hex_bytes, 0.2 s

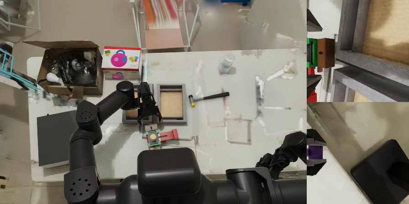R 505 1239 80, -15 96 -22, -83 0 56, 25. L -34 1217 314, 10 86 -50, 98 -1 18, 78. Camera 1308, -1 94 33, 100 1 0

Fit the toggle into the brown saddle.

82A8B37E9768815846FFF7D580C7E27A87E977BA36
